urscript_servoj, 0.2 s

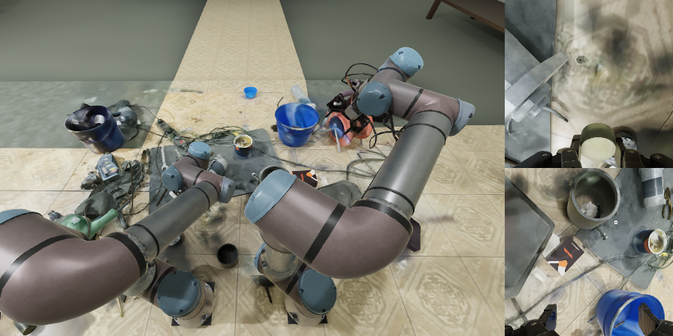R joints 50 -94 87 -89 -67 4, 523 -335 416, 33 22 -92, 60 70 39, 87. L joints 66 -99 129 -103 -79 -135, 344 254 123, -17 30 -94, -94 -35 6, 38. Camera -124 -8 948, 63 -1 -77, -1 -100 0
servoj([0.8727, -1.6466, 1.5104, -1.5449, -1.1701, 0.0661]) # right
rq_move(2) # right
servoj([1.1464, -1.7359, 2.2445, -1.7893, -1.3736, -2.3609]) # left
rq_move(145) # left

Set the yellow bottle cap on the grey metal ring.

servoj([1.3044, -1.7432, 2.3676, -1.7822, -1.3699, -2.6593]) # left
rq_move(255) # left
